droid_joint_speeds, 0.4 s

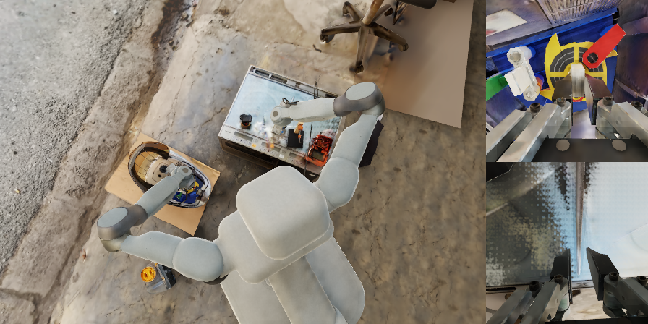R joints 24 34 -99 99 -30 -29 -58, 462 -430 228, 30 -44 -85, 82 57 0, 18. L joints -6 -45 86 -95 -146 0 -51, 402 218 124, 13 5 -99, 37 -93 0, 12. Camera 23 89 1531, 23 -13 -96, -49 -87 0

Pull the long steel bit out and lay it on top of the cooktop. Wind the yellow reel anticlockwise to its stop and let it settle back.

[0.07, -0.17, 0.20, 0.21, -0.15, 0.09, -0.29, 0.82, 0.09, 0.00, -0.12, 0.01, -0.07, -0.16, -0.08, 0.94]
